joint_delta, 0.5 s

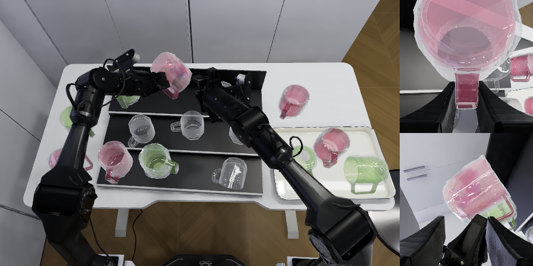R joints 37 99 -93 -1 21 104, 436 18 299, 76 52 -39, -43 -4 -90, 37. L joints -5 107 -108 -38 61 -4, 481 126 245, 50 -55 -68, -5 -80 60, 18. Camera -7 -7 881, 46 3 -89, 2 -100 -2

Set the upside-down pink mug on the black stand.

R500500500500500500499 L530489584307465451482
